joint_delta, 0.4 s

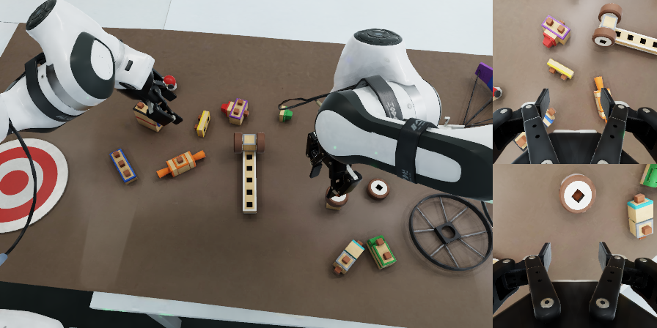R joints 66 -4 -33 -127 9 115 86, 375 -110 122, -21 7 -98, -81 -57 13, 58. L joints -5 -7 -13 -134 -40 137 82, 526 233 141, 16 -45 -88, -93 -37 2, 69. Camera -7 8 859, 49 6 -87, 10 -99 -1

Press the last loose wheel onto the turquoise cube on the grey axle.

R477367483363481527387501 L500500500500500500500499
